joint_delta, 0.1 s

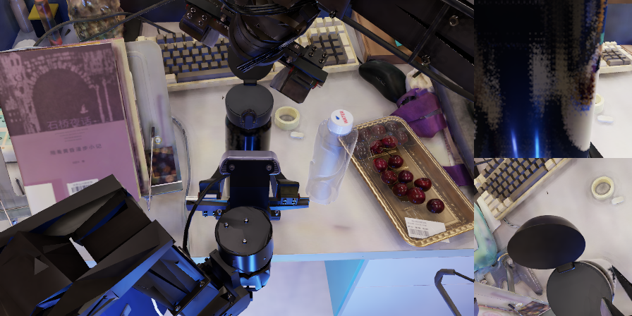R joints 40 111 124 -70 21 72, 397 -42 260, 57 6 -82, -47 -79 -39, 84. L joints -54 130 56 77 -48 6, 381 -46 83, 99 -15 -2, -15 -99 -2, 65. Camera -31 30 612, 62 -9 -78, -15 -99 0

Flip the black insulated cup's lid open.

R535478459528594534501 L500500500500500500460
